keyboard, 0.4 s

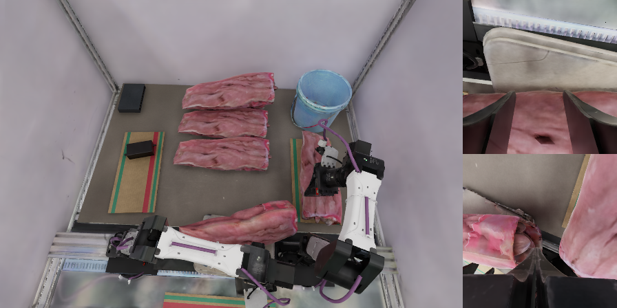R 250 792 276, -46 85 25, 89 45 10, 0. L 63 856 61, 6 99 -8, -99 5 -12, 58. Camera 968, 0 88 47, 100 0 0

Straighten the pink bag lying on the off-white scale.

L> d8 r13 w23 k2 q3 l2 x7
